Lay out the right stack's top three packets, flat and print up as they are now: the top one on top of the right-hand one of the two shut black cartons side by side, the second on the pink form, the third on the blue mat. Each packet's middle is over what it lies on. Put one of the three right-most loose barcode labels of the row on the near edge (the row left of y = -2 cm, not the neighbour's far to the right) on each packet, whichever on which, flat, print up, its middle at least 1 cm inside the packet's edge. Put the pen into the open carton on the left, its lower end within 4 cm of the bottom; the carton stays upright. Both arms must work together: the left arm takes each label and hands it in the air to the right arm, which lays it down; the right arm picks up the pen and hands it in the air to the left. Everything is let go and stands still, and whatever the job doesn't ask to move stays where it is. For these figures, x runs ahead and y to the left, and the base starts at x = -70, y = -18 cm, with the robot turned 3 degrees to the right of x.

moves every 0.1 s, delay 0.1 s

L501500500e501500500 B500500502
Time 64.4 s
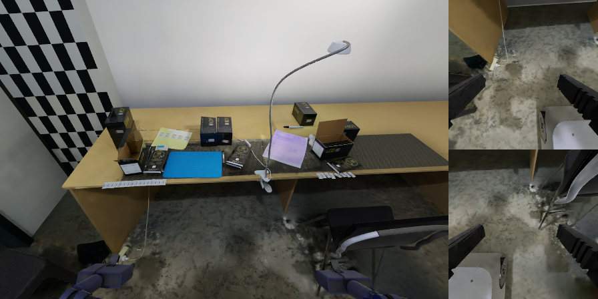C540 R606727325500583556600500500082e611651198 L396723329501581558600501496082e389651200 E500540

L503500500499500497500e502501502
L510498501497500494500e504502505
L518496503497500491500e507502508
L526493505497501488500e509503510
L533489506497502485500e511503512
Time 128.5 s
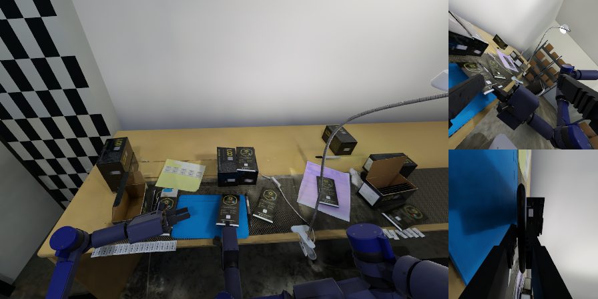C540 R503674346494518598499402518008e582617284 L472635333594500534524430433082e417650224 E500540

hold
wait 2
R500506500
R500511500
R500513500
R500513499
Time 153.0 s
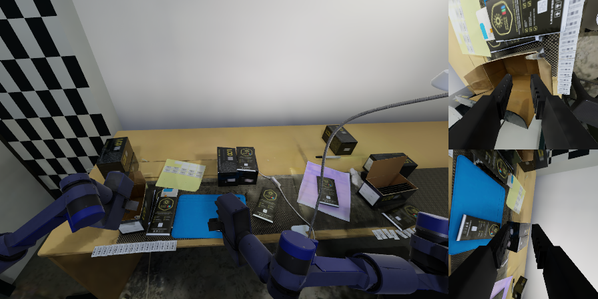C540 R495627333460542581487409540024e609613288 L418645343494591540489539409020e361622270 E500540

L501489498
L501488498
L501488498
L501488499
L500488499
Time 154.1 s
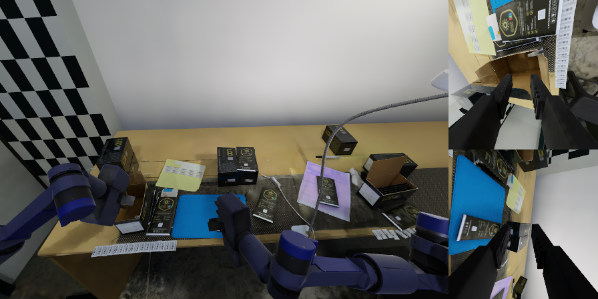C540 R495627333460542581487409540024e609613288 L419638342494591540489539409020e363619274 E500540

L511508497499506505500e506499505
L517512494498509508500e510498507
L521515492498512511500e513498509
L525518491498515513500e515497510
L527521489498517515500e518497511
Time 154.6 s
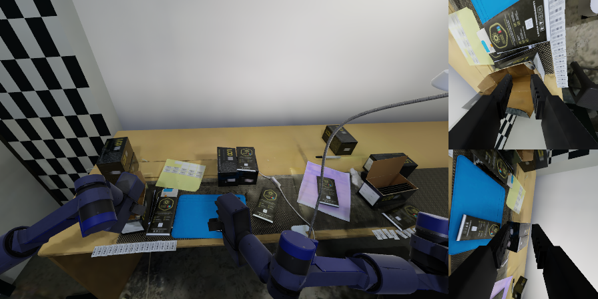C540 R495627333460542581487409540024e609613288 L427644339487591539468534411020e368619277 E500540

L529523487498519517500e521496512
L529524485497521519500e523496513
L529525484498523521500e525495513
L528525483499524522500e527495513
L525525482499525524500e528494512
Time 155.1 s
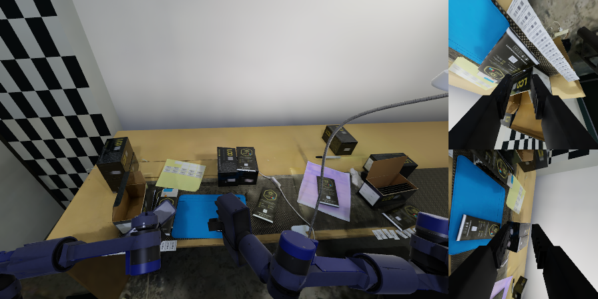C540 R495627333460542581487409540024e609613288 L442657331472585544428512431020e380616284 E500540

L522524482500526525500e530494512
L520523483501526526500e531493511
L517522485501526528500e532493510
L514520487502527529500e532493508
L511517489503526528500e531493507
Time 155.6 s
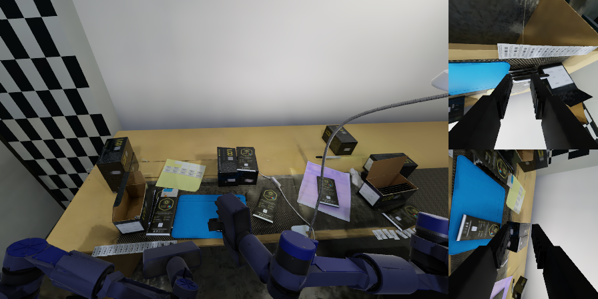C540 R495627333460542581487409540024e609613288 L452670322459567562409469473020e396613289 E500540

L508515491504525528500e531493505
L506512493505524529500e531494504
L504510496506523529500e530494502
L503508498507522528500e528494501
L502505500507521527500e526495501
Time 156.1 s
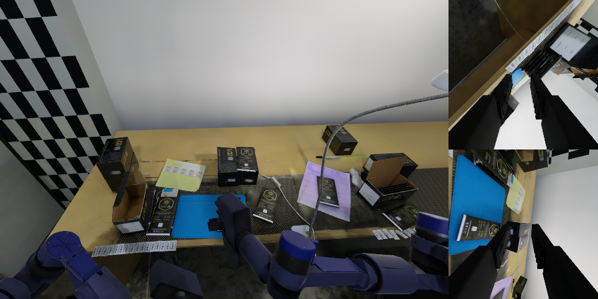C540 R495627333460542581487409540024e609613288 L455678318466536587438422508020e413610291 E500540

L502503502508519526500e524495500
L501501504508517524500e522496499
L501499504508516522500e519496499
L501498505508514520500e517496499
L501498505507512517500e515497498
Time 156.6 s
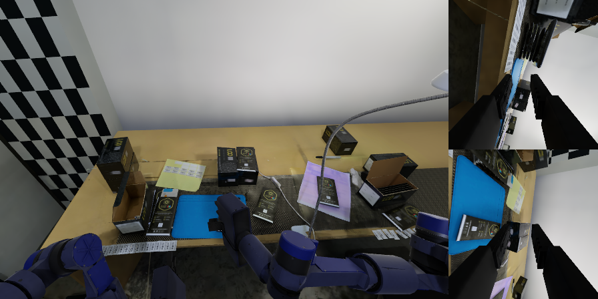C540 R495627333460542581487409540024e609613288 L455678319483513598477403509020e423608291 E500540

L500498504506509514500e512497499
L500498504505507512500e510498499
L501498503504506508500e507499499
L501499502502503504500e503499500
Le501500500
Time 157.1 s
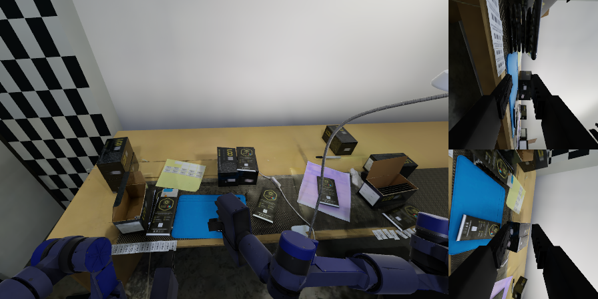C540 R495627333460542581487409540024e609613288 L455678321496501600499400501020e428607290 E500540

hold
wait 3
L500505501
L501511502
L502513502
L502513501
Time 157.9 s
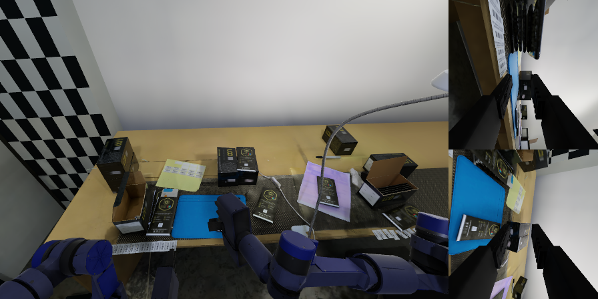C540 R495627333460542581487409540024e609613288 L455680322496500600500400500020e429608289 E500540

L501513502
L501513503500499500500
L501509507
L500506510
L499503513
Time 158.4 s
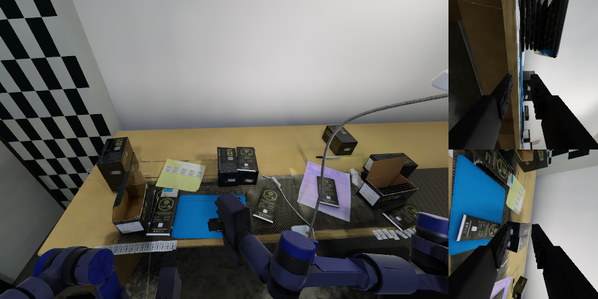C540 R495627333460542581487409540024e609613288 L456685325495500600500400500020e430611287 E500540

L499501513e504495503
L499499508500500500480e504496502
L501499502500500500480
L500500500500500500492
hold
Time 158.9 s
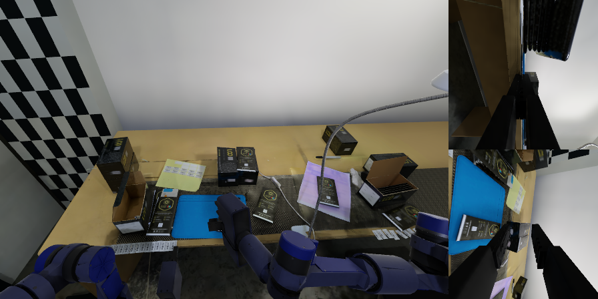C540 R495627333460542581487409540024e609613288 L456686329495501600500400501000e431610287 E500540

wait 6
L502498495
L504496490
L505496488
L505496488
L505496488
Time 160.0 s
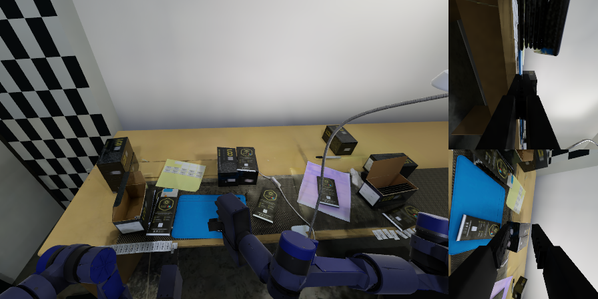C540 R495627333460542581487409540024e609613288 L457684325495500600500400500000e431610287 E500540

L504496489
L503497493
L503495494
L504492492
L504490493
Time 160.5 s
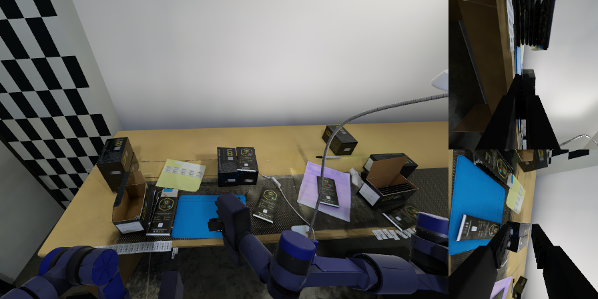C540 R495627333460542581487409540024e609613288 L459682320495500600500400500000e433610286 E500540

L504488496e509491503
L503487497e510489503
L504486498
L504487498
L503487498
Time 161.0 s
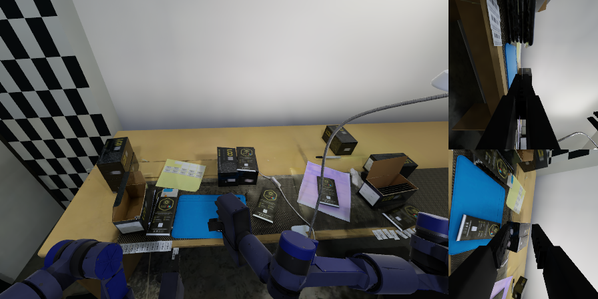C540 R495627333460542581487409540024e609613288 L461676318495500600500400500000e436606288 E500540

L502492499
L501498500
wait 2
R500501501e501500500
R498501503500499500500e502500500
R494502504501497501500e504500500
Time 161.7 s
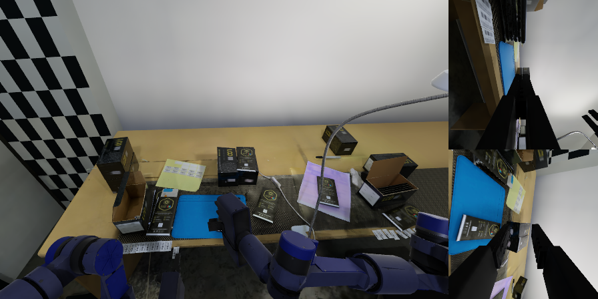C540 R495627333460542581487409540024e609613288 L462673317495500600500400500000e436604289 E500540

R491502507502496502500e506500499
R490504509502495502500e507500499
R489505510503493502500e509499499
R488505511504492502500e511499499
R488506511504492503500e511499499
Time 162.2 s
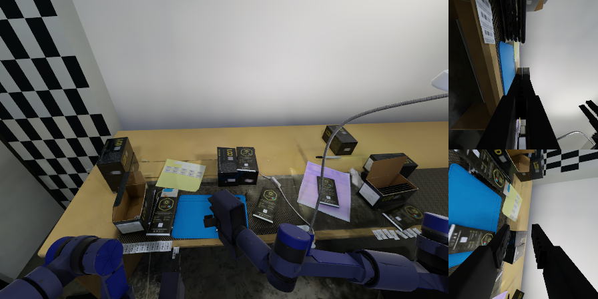C540 R489628337450537578487407535024e612612288 L462673317495500600500400500000e436604289 E500540

R488507511504491503500e512499498
R489508511504490503500e513499498
R490508510504489503500e514499498
R492508509504488503500e514499497
R494509508504488504500e514498497
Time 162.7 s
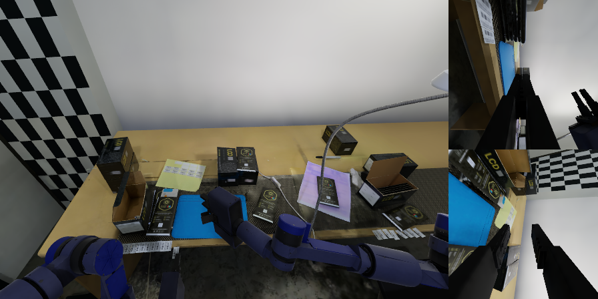C540 R483631343433527570486404524024e619612287 L462673317495500600500400500000e436604289 E500540

R496510506504488504500e514498497
R499510504504488503500e514498497
R502510502504488504500e515498497
R505510500504487504500e515497496
R509510498504487503500e515497496
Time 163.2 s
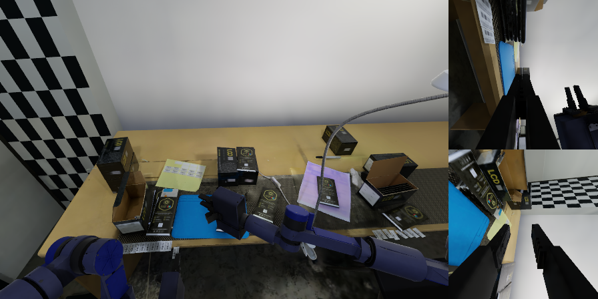C540 R481635344416515551489401512024e627610285 L462673317495500600500400500000e436604289 E500540

R512509496503488504500e515497496
R514509495503489504500e514497496
R516509494503489503500e513498496
R517507492503489503500e512498496
R518507492503490503500e511497496
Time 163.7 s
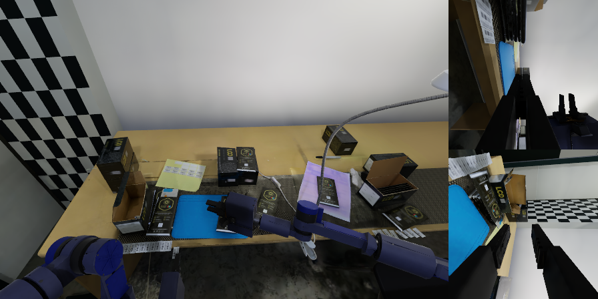C540 R487639341406507534494400505024e633609284 L462673317495500600500400500000e436604289 E500540

R519506492502491503500e510497497
R518505492501492503500e509498497
R517505492501493503500e508498497
R515504493501494502500e507498498
R513503495501495501500e505499498
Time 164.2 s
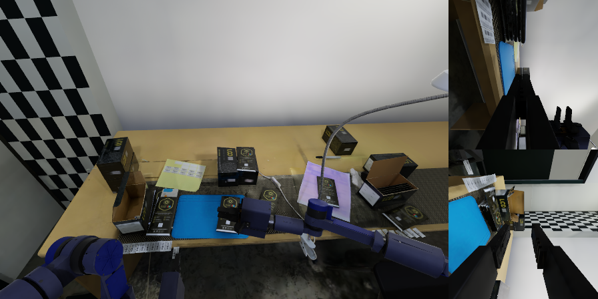C540 R496641337402501519499400501024e638608282 L462673317495500600500400500000e436604289 E500540

R510502496501496501500e504499498
R506502498e502499499
R502501499e501500500
hold
hold
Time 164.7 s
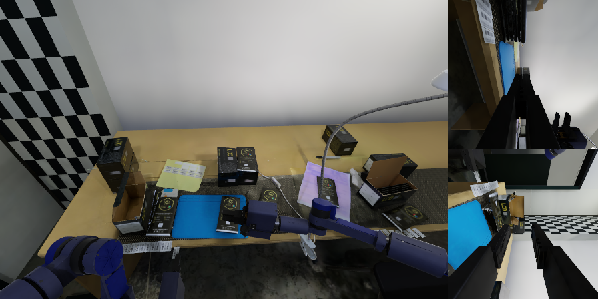C540 R500642335401500515500400500024e639607281 L462673317495500600500400500000e436604289 E500540

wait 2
L500500502e499500501
L502501505500501499500e497499502
L505502509499503497500e493498504
L508502513498506495500e489496508
L510501517498507493500e485495510
L512500520498508492500e483494511
L515498521498510492500e480493512
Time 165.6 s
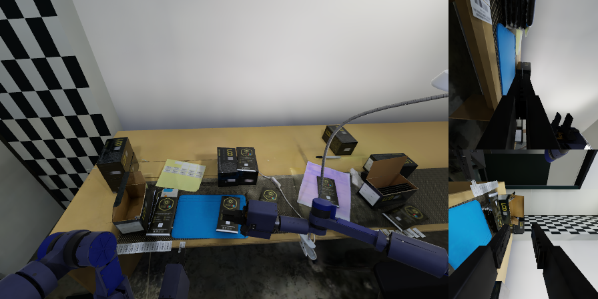C540 R500642335401500515500400500024e640607281 L466674323505503600492400504000e431602292 E500540

L517495523499512491500e477491512
L518493523499513491500e474490513
L520490522499514492500e472489513
L521486521500516493500e470487513
L521482519501517493500e469485512
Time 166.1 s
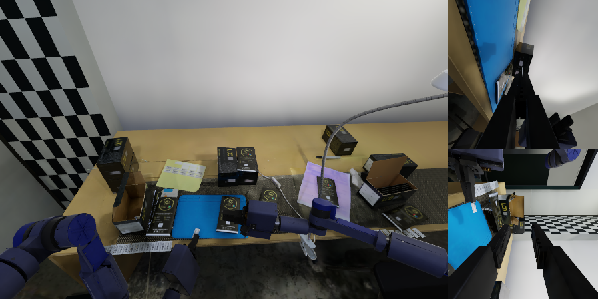C540 R500642335401500515500400500024e640607281 L477671334530504595478403510000e418597298 E500540

L519480515501518494500e468484511
L518478511502518496500e467483510
L516476508503518498500e467483508
L514476504504519499500e466482507
L510477501505518501500e467482505
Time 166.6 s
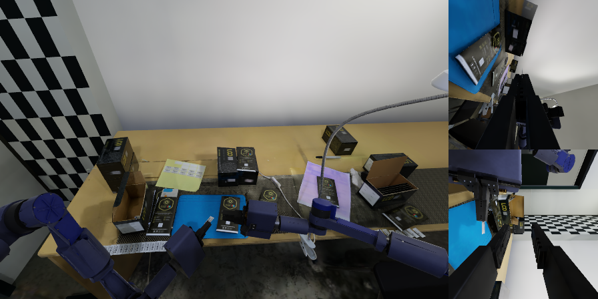C540 R500642335401500515500400500024e640607281 L488660339561498579475404516000e402589304 E500540

L506479498506517503500e468483504
L504481495506517504500e469483502
L501484494507516505500e470484501
L498487494507514505500e473485499
L495490493507512506500e475486498
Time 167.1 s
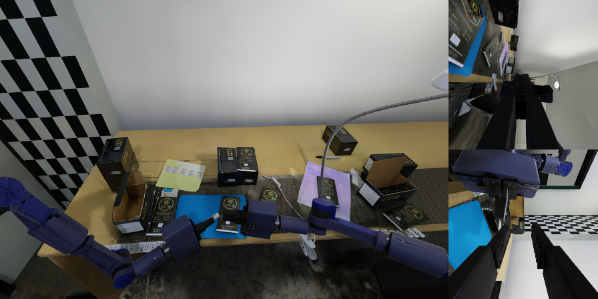C540 R500642335401500515500400500024e640607281 L491651336583495556486402512000e385580305 E500540

L493493493507511506500e477487498
L492495495506510506500e480489498
L493497496505508506500e483490497
L494498497505506505500e487493498
L495499498504504503500e491496498
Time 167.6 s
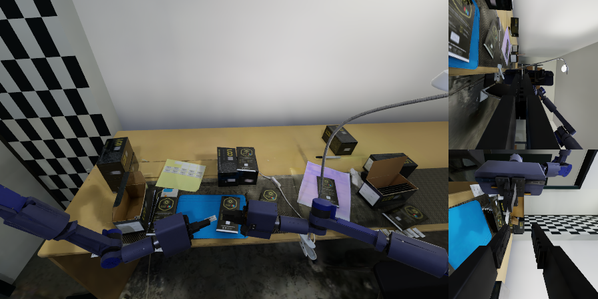C540 R500642335401500515500400500024e640607281 L488648333592499539498400502000e375575304 E500540

L496499499502502502500e495498499
L498500500e498499500
hold
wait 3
R497504500
R493508499
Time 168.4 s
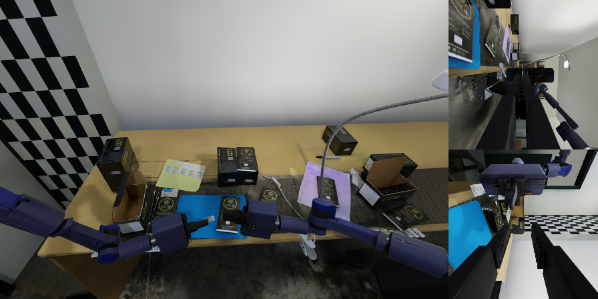C540 R500643335401500515500400500024e639608281 L487648332593501537501400499000e373573304 E500540

R491509498
R491509498
R491508499
R491508499
R489505500
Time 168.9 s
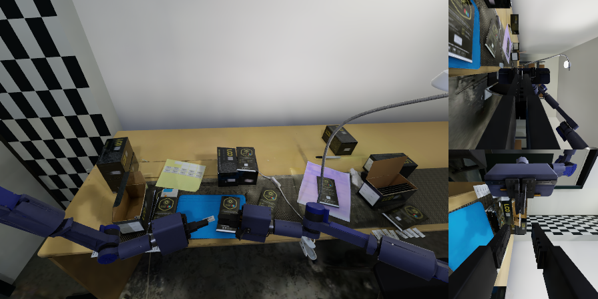C540 R495648335401500515500400500024e635611281 L487648332593501537501400499000e373573304 E500540

R488503500
R487501501
R488500502
R493500501
R498500500500500500476
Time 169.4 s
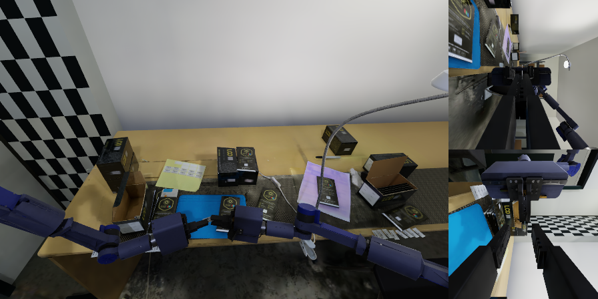C540 R490649335401500515500400500024e630613282 L487648332593501537501400499000e373573304 E500540

R499500500500500500476
R499500500500500500489
hold
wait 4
L500500500500500500522
L500500500500500500522
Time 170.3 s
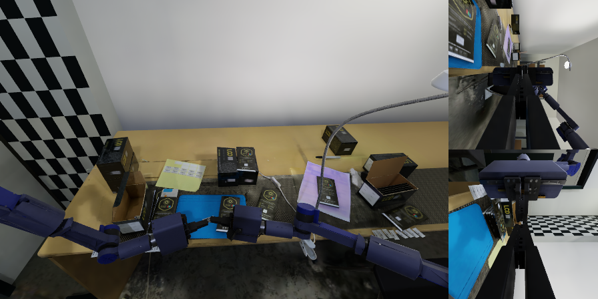C540 R489649335401500515500400500000e630613282 L486648332593501537501400500004e373573304 E500540

L501500500500500500513
hold
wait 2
R505500499 L496500499
R509500499 L492500497
R509501499 L492500497
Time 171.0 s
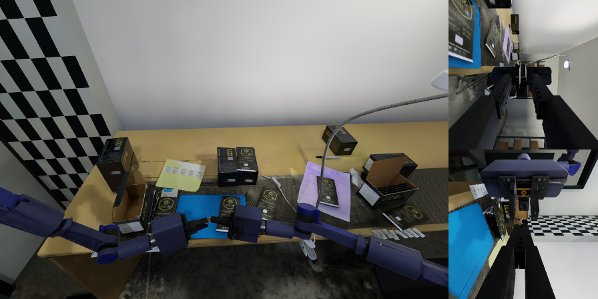C540 R490649335401500515500400500000e630613282 L486648332593501537501400500021e372573303 E500540

R507499499 L493499498
R507499499 L494498498
R507499499 L494498498
R505499500 L495499498
R503494500 L497494499
